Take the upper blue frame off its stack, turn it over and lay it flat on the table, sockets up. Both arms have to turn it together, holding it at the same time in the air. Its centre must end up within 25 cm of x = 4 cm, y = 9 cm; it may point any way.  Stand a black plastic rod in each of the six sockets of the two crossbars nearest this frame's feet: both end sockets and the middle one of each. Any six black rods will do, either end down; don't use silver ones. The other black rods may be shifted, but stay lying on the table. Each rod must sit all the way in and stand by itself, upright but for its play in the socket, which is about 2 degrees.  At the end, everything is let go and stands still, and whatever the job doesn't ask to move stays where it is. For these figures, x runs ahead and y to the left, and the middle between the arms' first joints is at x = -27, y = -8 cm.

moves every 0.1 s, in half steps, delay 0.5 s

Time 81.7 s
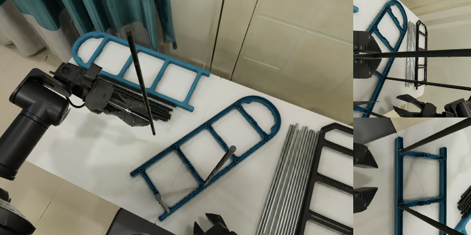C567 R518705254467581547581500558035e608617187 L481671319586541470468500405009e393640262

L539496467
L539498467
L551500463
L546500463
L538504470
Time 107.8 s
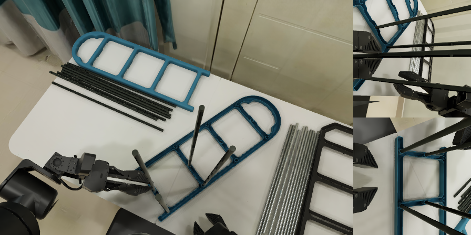C567 R518705254467581547581500558035e608617187 L480688276591541490489501401009e390636212

L503510501
L500512500
L501510502
L501508502
L500510500
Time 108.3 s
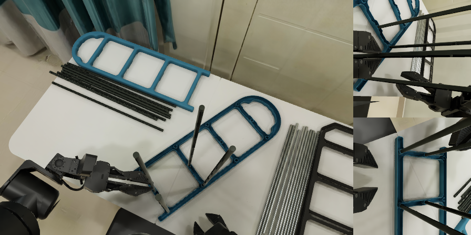C567 R518705254467581547581500558035e608617187 L480690276591541490489501401009e391637213

L500508500
L500506500
L500504500
L500504500
hold
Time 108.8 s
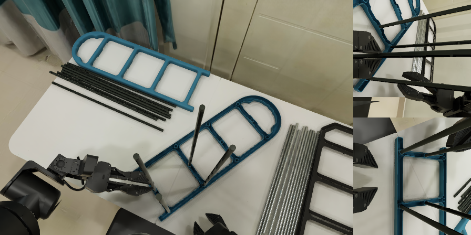C567 R518705254467581547581500558035e608617187 L481692276591540490489501401009e391638213

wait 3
L498502501498500501514
L494502500498500501509
L476500504500500500507
L458496508
L441500520
L435502531
L435500539
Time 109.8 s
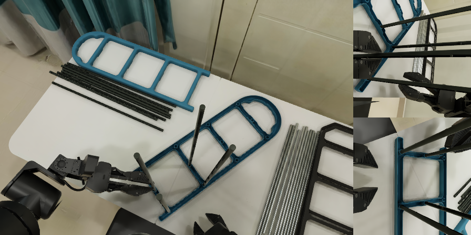C567 R518705254467581547581500558035e608617187 L480693277591541490490500401013e391638214

L440498546501502504500
L444500551
L446498557504500505500
L466498537
L466498537509504514500
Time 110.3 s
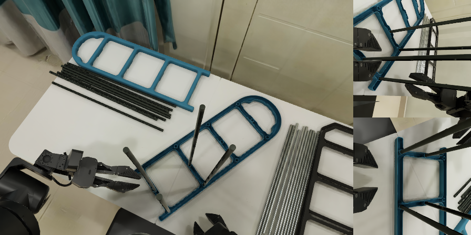C567 R518705254467581547581500558035e608617187 L469693281591540490489500401017e389637216

L457500547514508523500
L463494547514506521500
L465494546517506519500
L459498552522508522500
L469494545518506515500
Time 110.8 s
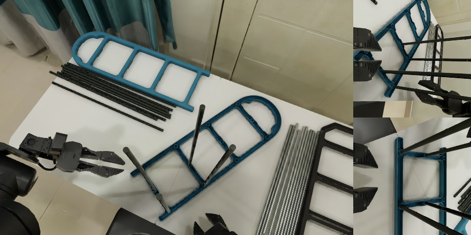C567 R518705254467581547581500558035e608617187 L457694291589545490489501401017e385637225

L469494545520504514500
L459500552526506521500
L470494542520506514500
L472494541518504515500
L463500553524504521500
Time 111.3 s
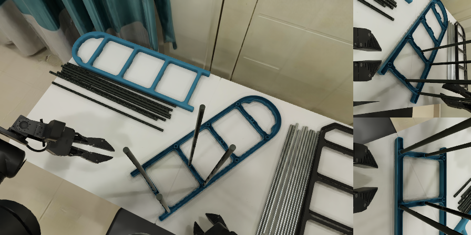C567 R518705254467581547581500558035e608617187 L447695302578562493482512402017e380633232

L473494543520504514500e498498511
L475494543518502515500e499500511
L463498553521500523500
L472492548517500518500
L472494548513500519500
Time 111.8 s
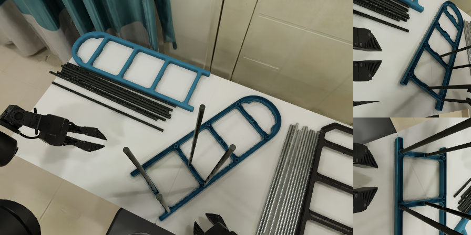C567 R518705254467581547581500558035e608617187 L438696313567574502475525406017e378631236

L464500555513498525500
L472494548512498521500
L474496547508498523500
L466500556506496530500
L479496543503498522500
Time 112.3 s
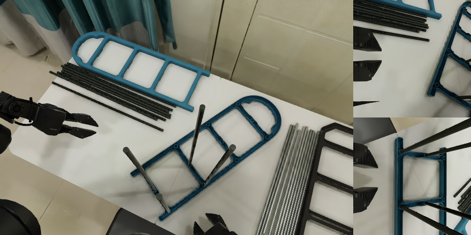C567 R518705254467581547581500558035e608617187 L430696324554583513469534411017e377630240

L480498541500498523500
L467504552497494533500
L480496539499496522500
L483500536497498522500
L467508545492496532500
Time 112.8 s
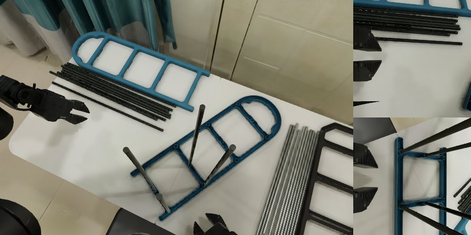C567 R518705254467581547581500558035e608617187 L421697337532592521465533412017e376627247

L465504563494496538500e525486584
L464508561494498538500e538496580
L468512560493500536500
L467510562498500537500
L483506542499500522500
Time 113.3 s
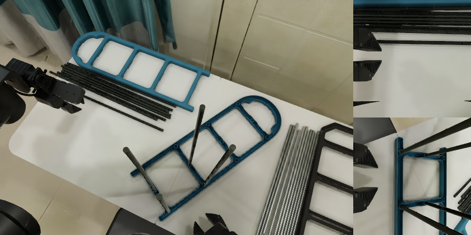C567 R518705254467581547581500558035e608617187 L413699347509598519463521410017e377624259

L491516529499500515500
L481522530502500518500
L488526525501502515500
L491520522500502513500
L494510515501502508500
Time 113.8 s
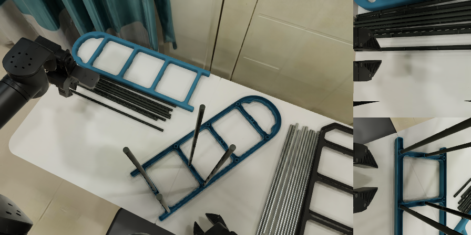C567 R518705254467581547581500558035e608617187 L403701362476596516460505408017e386623277

L502514506
L499514504
L501516502
L501514502
L503514501
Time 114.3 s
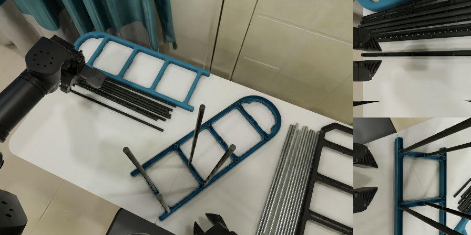C567 R518705254467581547581500558035e608617187 L399706369463591517459501409017e393626283

L503514501
L503512501
L501506502
hold
hold
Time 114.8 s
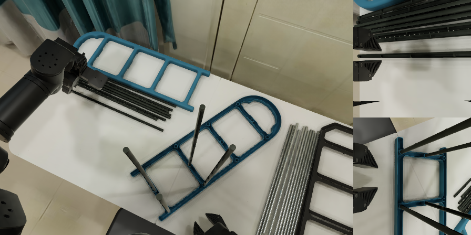C567 R518705254467581547581500558035e608617187 L399710370463591517459500409017e395627284

hold
hold
hold
L502506499
L502512499
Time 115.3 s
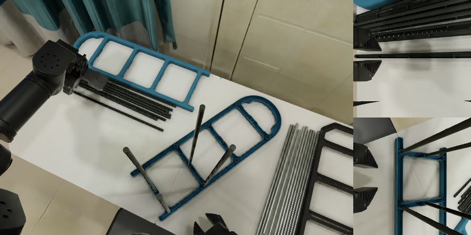C567 R518705254467581547581500558035e608617187 L398712370463591517459500409017e396628284

L502512499
L500512500
L500512500
L497510499
L500510500
L498512501
L500514500
L497512499
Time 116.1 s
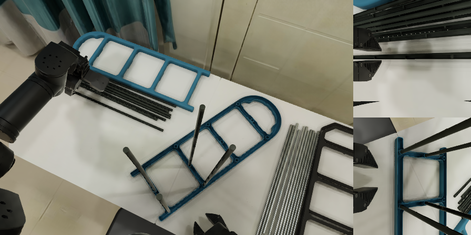C567 R518705254467581547581500558035e608617187 L399714370463591517459501409017e398628284

L500510500
L500510500
L500510500
L499506498
L499504498
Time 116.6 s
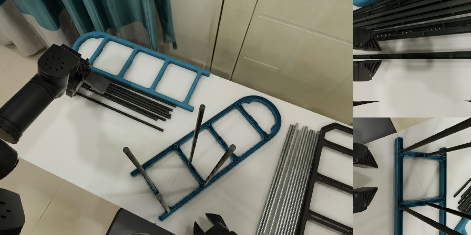C567 R518705254467581547581500558035e608617187 L399717370463591517459501409017e399629285

L499504496
L499504496
L499504496
L499504496
L499504496
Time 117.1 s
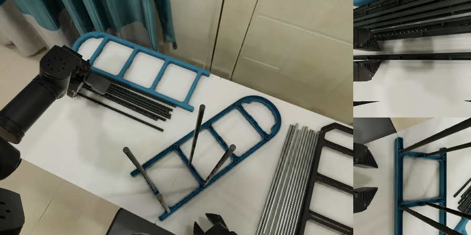C567 R518705254467581547581500558035e608617187 L399719370463591518459501409017e400630285

L499502496
L499502496500500500483
L499502496500500500483
L499502498498500501489
L499502498498500501492
L499502498500500500492
L501502496500500500492
L501502496
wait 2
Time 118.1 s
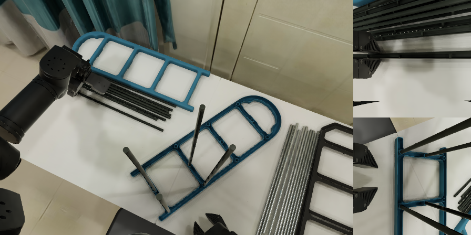C567 R518705254467581547581500558035e608617187 L399719370463591518458501409009e400630285

hold
L504476492498498494492
L509448489496498489492
L527424480497494478492
L550418466495492468492
L558428454496490465492
L556436453499488466492
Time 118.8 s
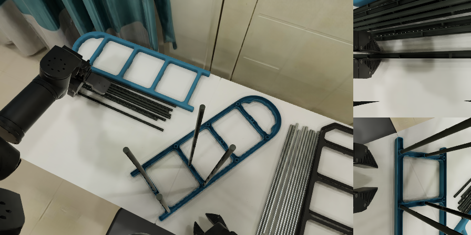C567 R518705254467581547581500558035e608617187 L399718370464592517459501409009e399629284

L555444451499488466492
L553446452500486464492
L551448451500486464492
L549452447500488464492
L546456448501490466492e478512438
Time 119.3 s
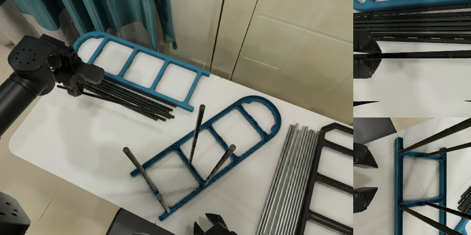C567 R518705254467581547581500558035e608617187 L411702361487599511466506406009e388626278

L540460450500490468492e483512440
L526472464501494478492
L527474461500496477492
L535468454498496471492
L529472460498496477492
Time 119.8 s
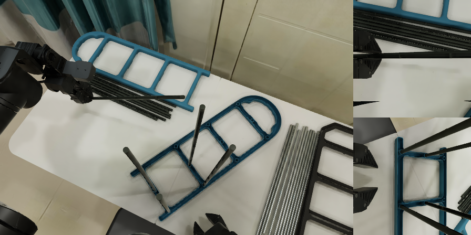C567 R518705254467581547581500558035e608617187 L425690348518598510480514403009e382628264

L529474460497500478492e498506463
L535470450495502472492e498506458
L524478460497500478492
L526480459494502477492
L535474450490506472492
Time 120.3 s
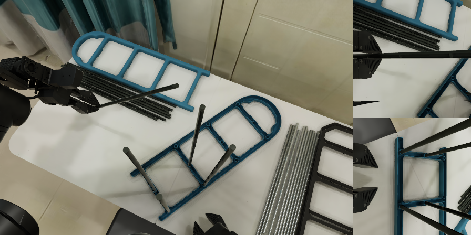C567 R518705254467581547581500558035e608617187 L434683336541591510489516402009e381632251

L525482462492504477492
L525484462492504477492e496496476
L534480450488506472492e495496474
L521490463492504482492
L524492464491502480492
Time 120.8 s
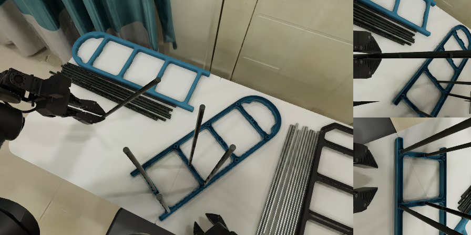C567 R518705254467581547581500558035e608617187 L443677325560580505490513401009e382635242

L536488452488504470492
L524494464491502480492e498496482
L526496464490500478492e496494476
L533496448488500472492
L524502460491500480492
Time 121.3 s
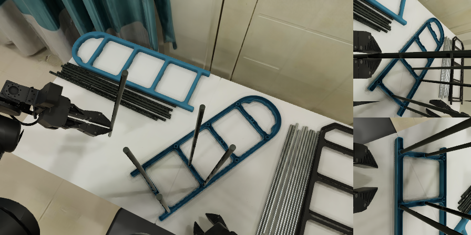C567 R518705254467581547581500558035e608617187 L451673314576565496489508401009e383637236

L528502465497500491492
L539500459499500492492
L532502465498500494492e502494474
L527506474e496492482
L526510472
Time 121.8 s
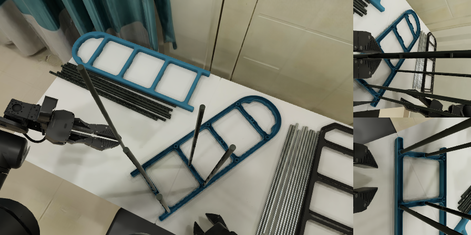C567 R518705254467581547581500558035e608617187 L458671304588546491489502401009e386638229

L523508475
L511512488
L505518496
L502524499
L503520503
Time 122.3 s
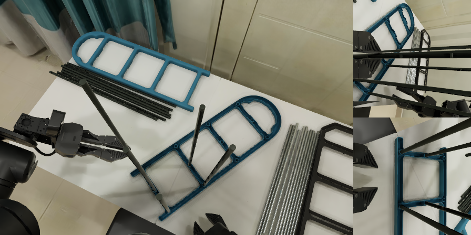C567 R518705254467581547581500558035e608617187 L466672296591541491490500401009e388638222

L501516504
L501512504
L501510504
L501510504
L501512502
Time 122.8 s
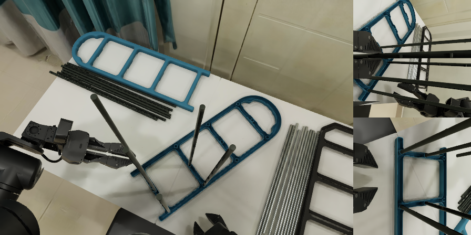C567 R518705254467581547581500558035e608617187 L468676293591541490489500401009e389639220

L501510502
L501504504
L499500504
L499498504
hold
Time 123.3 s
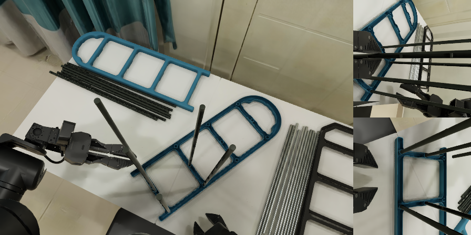C567 R518705254467581547581500558035e608617187 L469680293591541490489500401009e390640221

hold
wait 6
L499506498
L497512497
L499512496
L499512496
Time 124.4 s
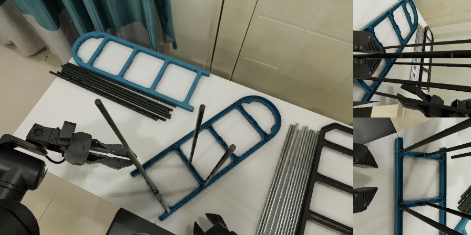C567 R518705254467581547581500558035e608617187 L469680293591541490489500401009e390640221

L499512496
L499512496
L501512497
L501514497
L503510497
L503512497
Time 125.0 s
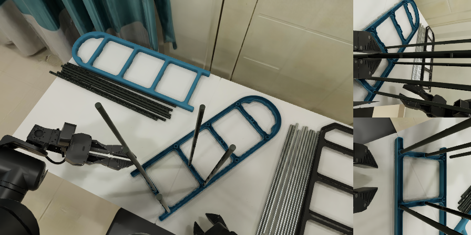C567 R518705254467581547581500558035e608617187 L468683293591541490489501401009e391640222

L502514499
L502512499
L502508499
L502510499
L502510499
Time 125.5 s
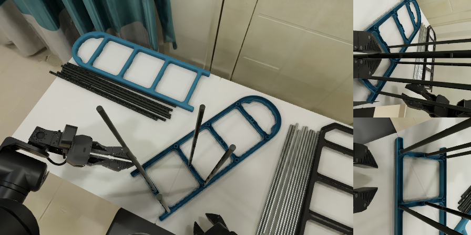C567 R518705254467581547581500558035e608617187 L468685293591541490489501401009e391641222

L501508497
L501508497
L502510499
L502514499
L501518497
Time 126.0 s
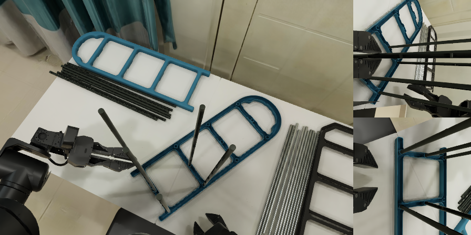C567 R518705254467581547581500558035e608617187 L468687293591541490489501401009e392642222

L501514497
L502514499
L502516499
L504512499
L504508499
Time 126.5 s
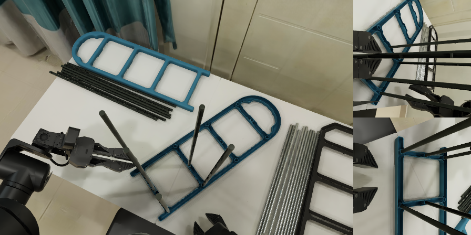C567 R518705254467581547581500558035e608617187 L468689293591541490489501401009e393642223

L502508499
L502506499
L502504499
hold
hold
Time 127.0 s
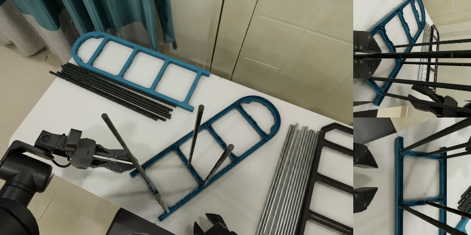C567 R518705254467581547581500558035e608617187 L468693293591541490489500401009e393643224

hold
hold
hold
hold
hold
hold
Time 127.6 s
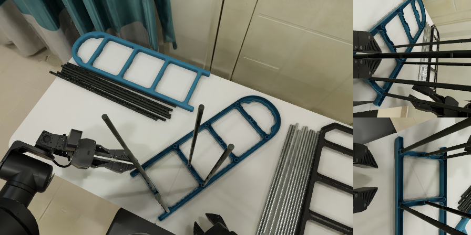C567 R518705254467581547581500558035e608617187 L468693293591541490489501401009e394643224

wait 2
L497502499500500500514
L496502499500500500509
L476502504498500501507
L458500508
L440500523506502511500
L435500533512504521500
L442498533512506521500
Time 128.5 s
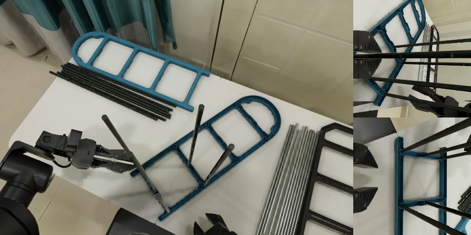C567 R518705254467581547581500558035e608617187 L468694293591541490489501401013e393643224

L447498537514506521500
L446500546519506523500
L452496546519506519500
L455498547519506519500
L453500554522506520500
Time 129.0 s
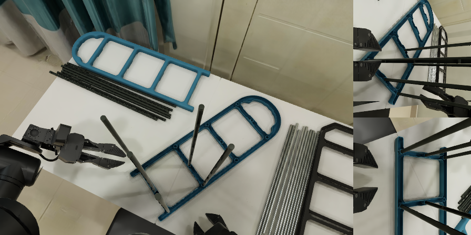C567 R518705254467581547581500558035e608617187 L456694298587549490487503401017e390641228

L462496549520504516500
L462496549520504516500
L455498554524506519500
L463496551522504516500
L465498550519502517500
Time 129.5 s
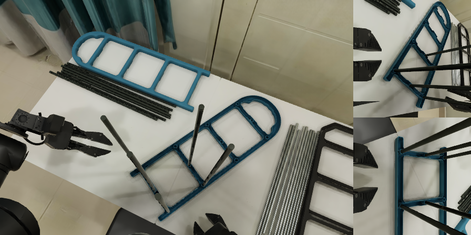C567 R518705254467581547581500558035e608617187 L445695306577563494481513403017e385638233

L460500556520500521500
L462494555519500517500
L463496553515500518500
L460498561515498524500
L463496559514498523500
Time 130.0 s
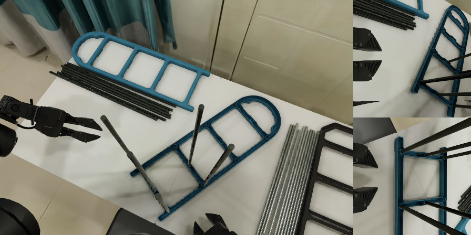C567 R518705254467581547581500558035e608617187 L434696320565576505473529408017e382635240

L466496556510498524500
L461500560507496527500
L470498555506496523500
L470498555503496527500
L465502557498494530500
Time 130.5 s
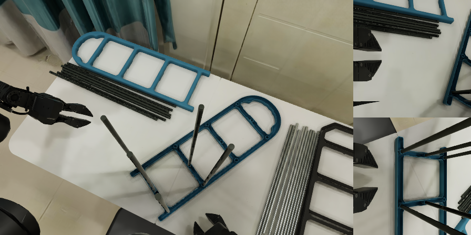C567 R518705254467581547581500558035e608617187 L424696334549585517468536412017e380632246

L474498547500496523500
L472502548498496524500e513492550
L466506554494494532500
L478498548498496524500
L478500548498498524500
